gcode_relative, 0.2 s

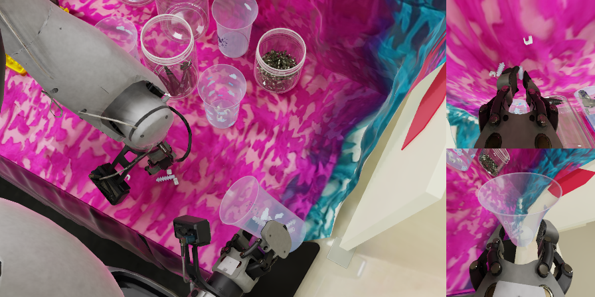R 300 -176 115, 99 -11 -12, 3 -61 79, 69. L 335 73 14, 0 0 -100, 33 94 0, 7. Camera 136 -182 946, 28 15 -95, 48 -88 0

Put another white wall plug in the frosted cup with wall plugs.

T1 G91 G1 X0.0 Y0.0 Z0.0 A0.0 B0.0 C0.0 S29.0
T2 G91 G1 X0.0 Y-0.1 Z14.2 A0.0 B0.0 C0.1 S0.0
